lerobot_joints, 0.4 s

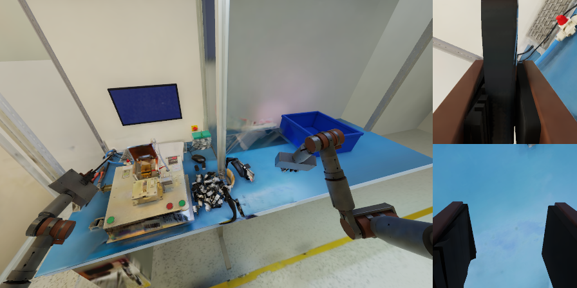R joints -56 73 88 -111 8 117 26, 689 -343 154, 49 -11 -87, -22 -98 0, 32. L joints -72 -79 73 -124 12 31 34, 653 630 167, 97 17 -16, -6 -48 -88, 10. Torso joints 570. Base. Head 0 34. Camera 143 2 684, 82 1 -57, 1 -100 -2
{"right_j1.pos": -55.7, "right_j2.pos": 72.7, "right_j3.pos": 88.3, "right_j4.pos": -110.9, "right_j5.pos": 7.7, "right_j6.pos": 116.7, "right_j7.pos": 25.7, "right_grip.pos": 44, "left_j1.pos": -71.7, "left_j2.pos": -78.9, "left_j3.pos": 73.4, "left_j4.pos": -124.2, "left_j5.pos": 11.9, "left_j6.pos": 31.4, "left_j7.pos": 33.9, "left_grip.pos": 13, "t1.pos": 570.3, "forward.pos": 0.0, "left.pos": 0.0, "turn_left.pos": 0.0, "pan.pos": 0.0, "tilt.pos": 34.4}

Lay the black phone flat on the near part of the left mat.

{"right_j1.pos": -55.7, "right_j2.pos": 72.7, "right_j3.pos": 88.3, "right_j4.pos": -110.9, "right_j5.pos": 7.7, "right_j6.pos": 116.7, "right_j7.pos": 25.7, "right_grip.pos": 44, "left_j1.pos": -54.9, "left_j2.pos": -83.2, "left_j3.pos": 67.5, "left_j4.pos": -116.5, "left_j5.pos": 17.5, "left_j6.pos": -7.5, "left_j7.pos": 43.8, "left_grip.pos": 0, "t1.pos": 570.3, "forward.pos": 0.0, "left.pos": 0.0, "turn_left.pos": 0.1, "pan.pos": 0.0, "tilt.pos": 34.3}
